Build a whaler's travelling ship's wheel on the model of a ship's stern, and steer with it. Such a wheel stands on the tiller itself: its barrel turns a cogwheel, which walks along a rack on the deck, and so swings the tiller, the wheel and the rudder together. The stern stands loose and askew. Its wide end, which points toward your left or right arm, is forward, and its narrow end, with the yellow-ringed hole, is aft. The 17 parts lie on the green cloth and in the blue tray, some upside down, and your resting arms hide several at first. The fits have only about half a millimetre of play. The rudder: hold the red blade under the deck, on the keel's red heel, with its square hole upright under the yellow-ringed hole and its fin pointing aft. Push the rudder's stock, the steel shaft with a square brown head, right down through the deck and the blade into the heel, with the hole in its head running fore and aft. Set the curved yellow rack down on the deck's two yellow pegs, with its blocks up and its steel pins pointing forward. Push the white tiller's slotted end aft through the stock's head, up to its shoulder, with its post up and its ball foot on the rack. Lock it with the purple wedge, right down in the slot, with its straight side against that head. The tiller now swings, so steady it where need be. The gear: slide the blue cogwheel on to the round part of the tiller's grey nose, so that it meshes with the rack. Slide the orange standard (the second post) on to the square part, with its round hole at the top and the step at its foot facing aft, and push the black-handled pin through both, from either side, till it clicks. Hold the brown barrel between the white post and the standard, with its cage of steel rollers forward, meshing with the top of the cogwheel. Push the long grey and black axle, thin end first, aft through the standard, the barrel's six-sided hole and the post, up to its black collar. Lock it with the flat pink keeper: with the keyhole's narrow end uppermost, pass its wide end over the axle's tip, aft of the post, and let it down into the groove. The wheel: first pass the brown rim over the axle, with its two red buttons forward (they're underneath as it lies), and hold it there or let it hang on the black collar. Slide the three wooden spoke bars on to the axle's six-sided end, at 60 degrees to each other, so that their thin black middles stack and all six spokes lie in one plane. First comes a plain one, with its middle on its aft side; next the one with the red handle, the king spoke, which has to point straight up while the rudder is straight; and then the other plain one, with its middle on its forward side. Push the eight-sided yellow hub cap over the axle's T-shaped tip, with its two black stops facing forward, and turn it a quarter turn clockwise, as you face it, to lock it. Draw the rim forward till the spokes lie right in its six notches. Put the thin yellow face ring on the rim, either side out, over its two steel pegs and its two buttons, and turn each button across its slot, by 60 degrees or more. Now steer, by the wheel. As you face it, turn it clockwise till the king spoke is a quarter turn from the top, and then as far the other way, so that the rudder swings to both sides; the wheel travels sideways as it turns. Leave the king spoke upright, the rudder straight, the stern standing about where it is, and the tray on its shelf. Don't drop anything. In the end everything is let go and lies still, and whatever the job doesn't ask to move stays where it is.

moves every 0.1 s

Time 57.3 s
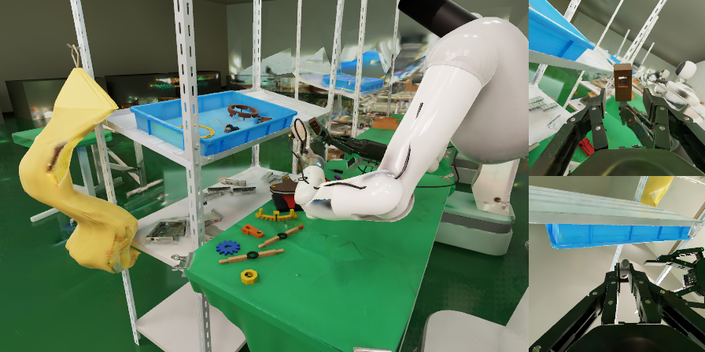C521 R558571549403474503489529405011e676551557 L548561536516478596581447475050e563565399

R495492499e505504493
R500498498
R500498498
R499497498
R499497499
R499497499
hold
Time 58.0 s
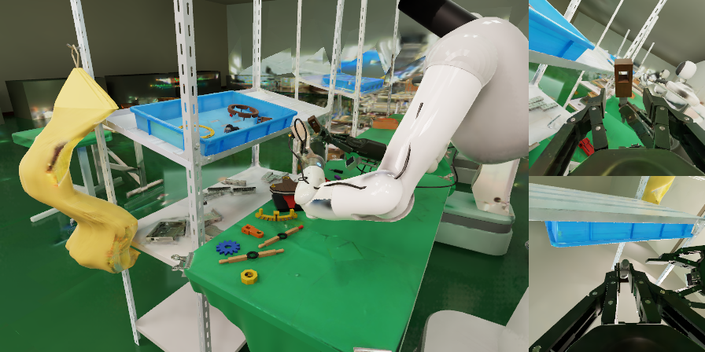C521 R557570548404473503489529405011e678552556 L548561536516478596581447475050e563565399

hold
hold
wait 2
L502497510501500500495
L503495518501500500495
L503496514
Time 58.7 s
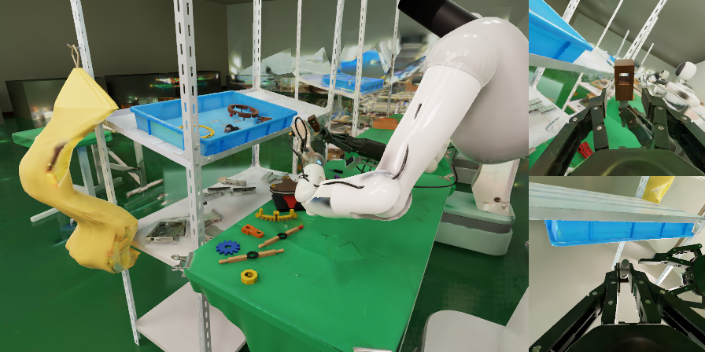C521 R557569548404473503489528405011e677552556 L549560540516477596581447474046e563566402

L502497512
L502497513
L503496513
L501497508
L501498507
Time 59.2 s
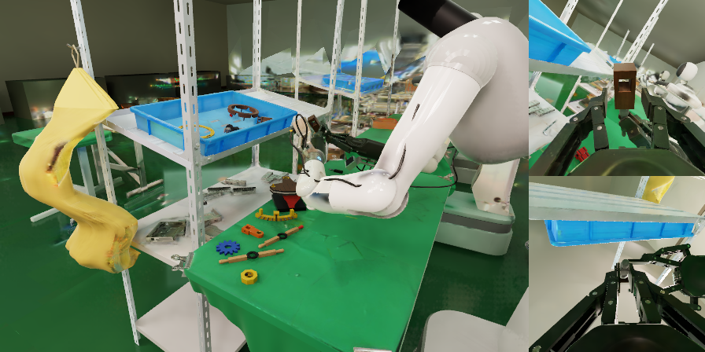C521 R557569548404473503489528405011e677552556 L550559545516477596581447474046e563566405

L501498507
L502498508
L501498507
L501498507
L501498506
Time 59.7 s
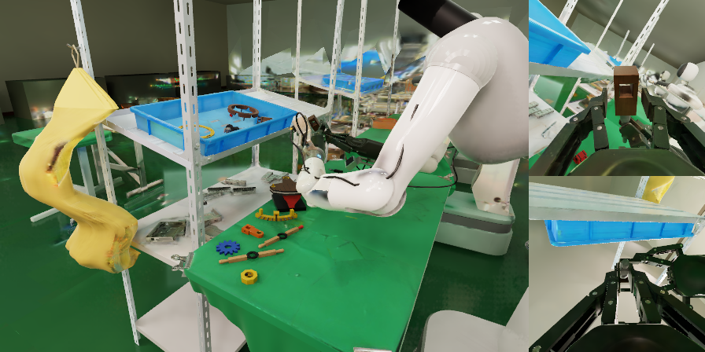C521 R557569548404473503489528405011e677552556 L550558548516477596581447474046e563567407

L501498503
hold
L500500500501500499468
L500501500501500499468
L499499500500500500478e497498499
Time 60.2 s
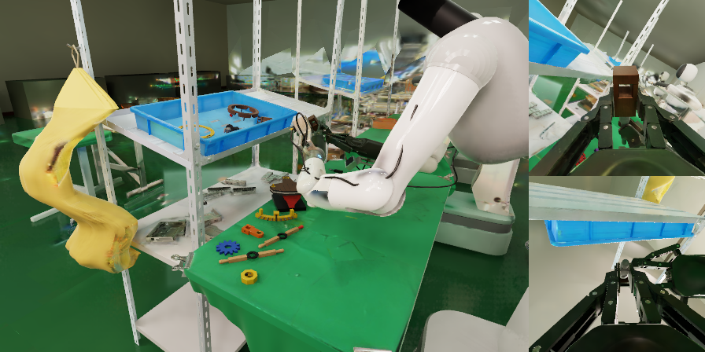C521 R557569548404473503489529405011e677552556 L551558549516477596580447474028e563567408

L500499500500500500487e496498498
L500500500500500500487
L500500500500500500487
hold
hold
hold
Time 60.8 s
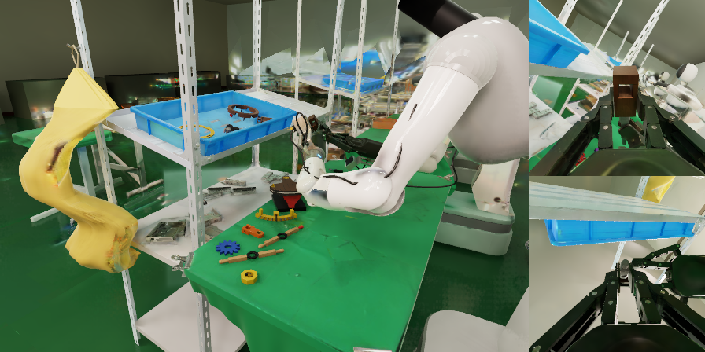C521 R557569548404473503489528405011e677552556 L551558549516477596580447474028e562566407

hold
hold
hold
R501501500500500500514
R501501500500500500514
R500501500500500500512
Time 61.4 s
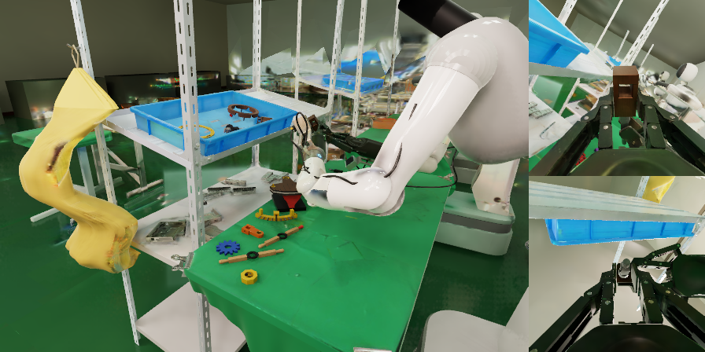C521 R557569549404473503489529405022e678552556 L551558549516477596580447474028e562566407

hold
hold
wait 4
R511503500
R522506499
R527509500500499499540
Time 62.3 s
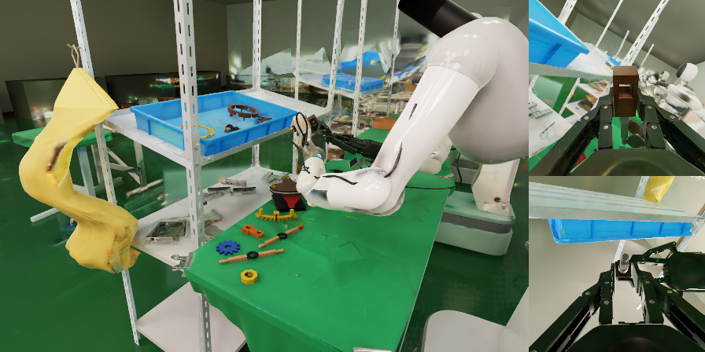C521 R561570549404473503489529405023e679552554 L551558549516477596580447474028e562566407

R527510501500498498540
R518513508502495493540e517485506
R509517514504492489539e515473518
R505520522506490486528 L494505500499498503490
R504522524505489485515 L489509500497496506490
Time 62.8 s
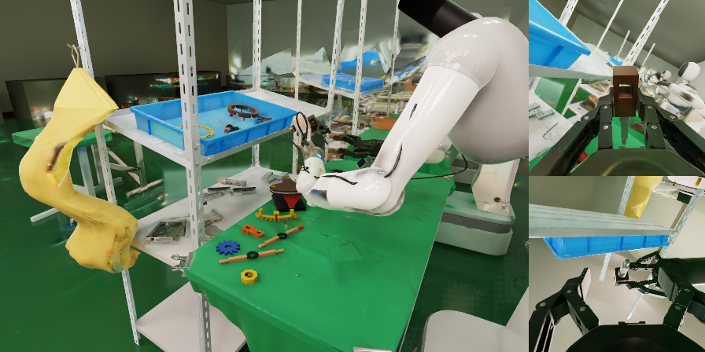C521 R570580554401489490507531405090e684542561 L549558549515478596582449476028e562566407

R503522526506490484500 L482517501494494510490
R503522525506491484500 L479521501493492513490
R504522525506491484500 L474524501492491514490
R504523525507491484500 L474524500492491514490
R504522525507492484500 L473525500492491515490
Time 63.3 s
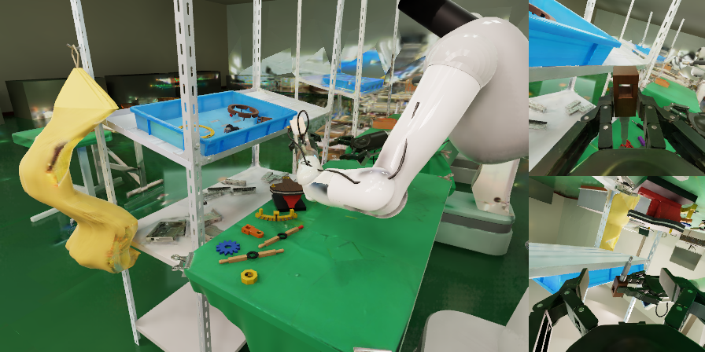C521 R571591566406519473532532411092e680526573 L537568550504492600595469494028e562565402

R505522525507493484500 L474526500491491515490
R505522524507493483500 L474525500491491515490
R505522524507493483500 L475525500491491515490
R505521524508494484500 L479523500492492514490
R505521523508494483500 L483521500493494512490
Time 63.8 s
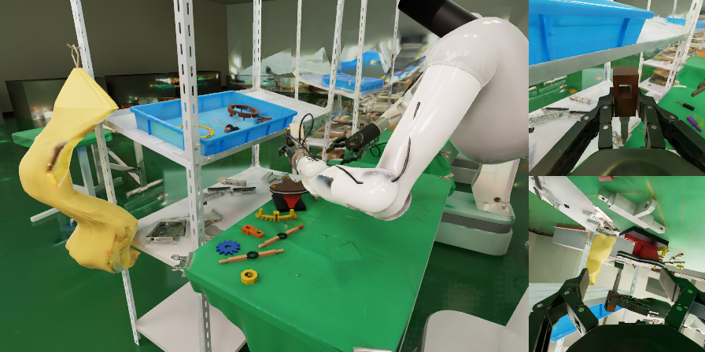C521 R574603577420550467551527419092e673516579 L524580550489506599599495511028e563565400

R505520521508494483500 L491521500496496507490
R504519521508494484500 L497521501498498503490
R504519518508495484500 L501514501e504504504
R504517517508495484500 L501504501
R503515514508495483500
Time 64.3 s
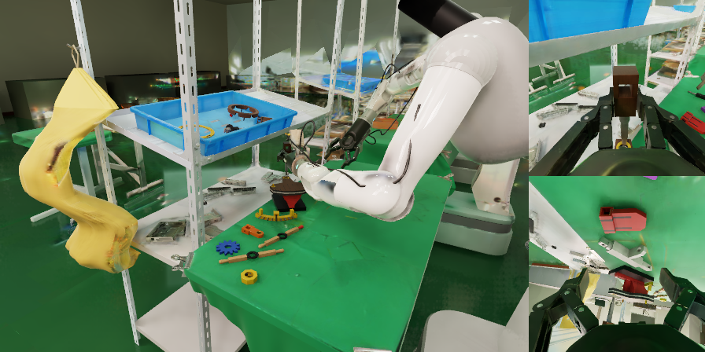C521 R578614586443576469565518426092e661509582 L523586550486508599599500514028e565567401

R502514513508495484500
R500507508505496491500e481496501
R501507506505497491500e483497500
R504510506505497489500
R498505503504496493500
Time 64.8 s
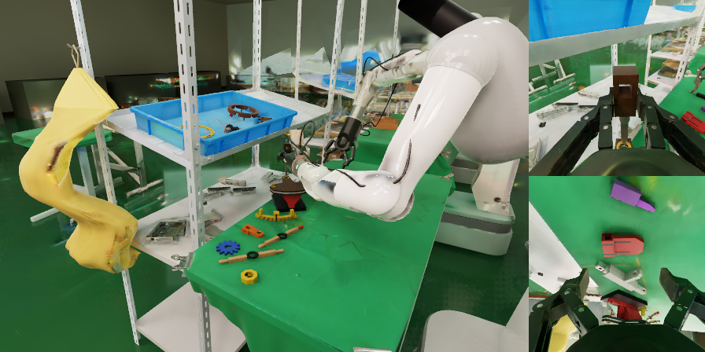C521 R579618590461588473572511431092e649505583 L523586550486508599599500514028e565566401

R499504501502499497500
R499505499
R498506499501500499500
R498507499
R497507497
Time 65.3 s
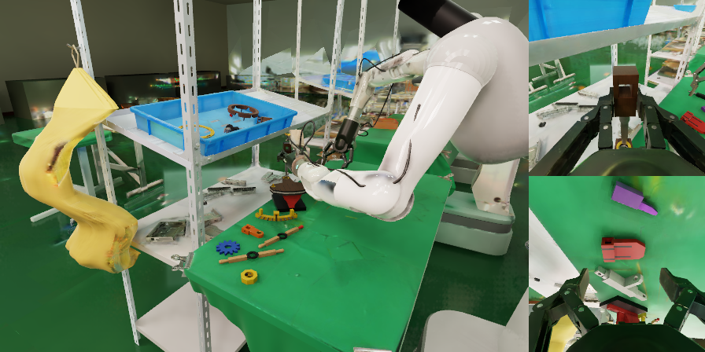C521 R578621590463590475572510432092e647505583 L523586550486508599599500514028e565566401

R499505499
R499502499e494498500
Re495497500
R497498500
R497498499
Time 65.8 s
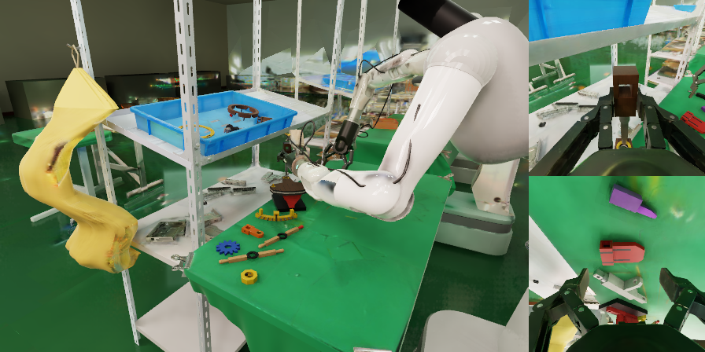C521 R578623590463590475572510431092e645505583 L523586550486508599599500514028e565566401

R498498499
hold
hold
hold
hold
R497509498500499499495
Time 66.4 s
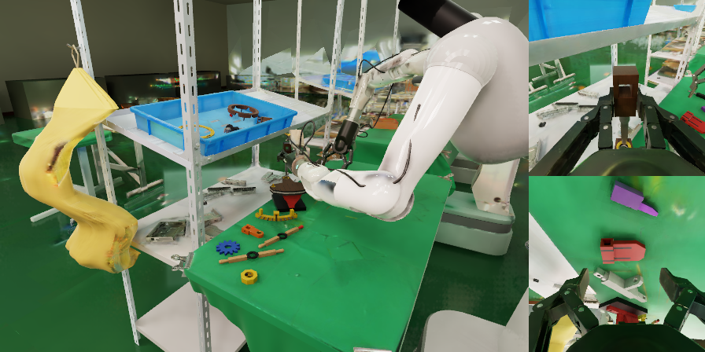C521 R577623590463590475572511432091e645505583 L523586550486508599599500514028e565566401

R494517496500499499495
R495514493500499499495
R496512495
R496513496
R496514495
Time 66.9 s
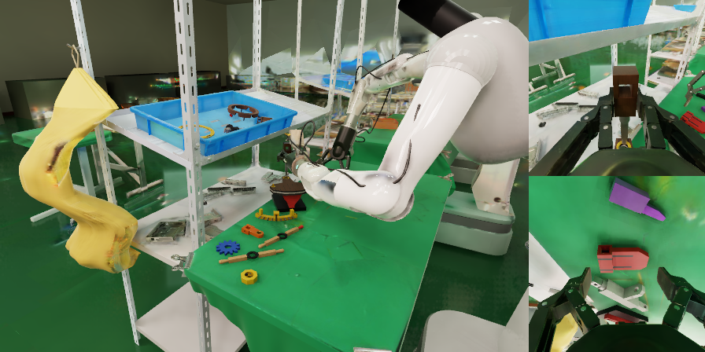C521 R575629588464590475573510432087e641509582 L523586550486508599599500514028e565566401

R496508497
R497507497
R497507498
R497508497
R497507497
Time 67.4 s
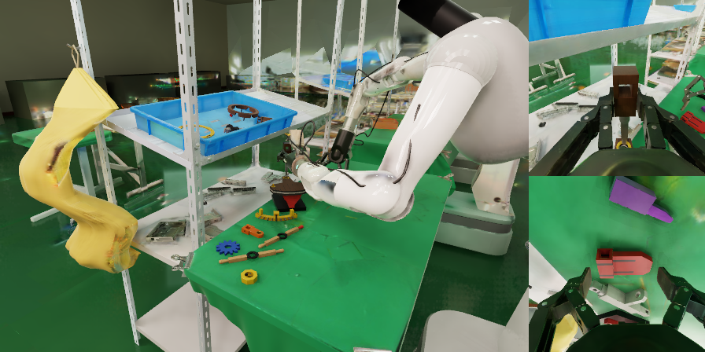C521 R574633587464590475573510432087e639511581 L523586550486508599599500514028e565566401

R497508496
R498506497
R499504498
hold
R500501499499500500473
